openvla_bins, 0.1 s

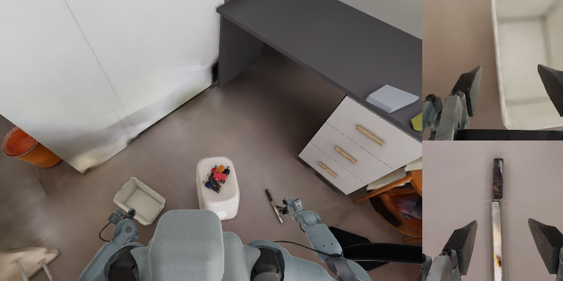R 436 404 1406, -18 2 98, 93 -31 18, 55. L -471 418 1263, -32 6 94, 61 -75 26, 59. Camera 1542, 1 -49 -87

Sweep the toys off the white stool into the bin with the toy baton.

127 131 136 128 130 129 124 126 130 138 128 128 128 129
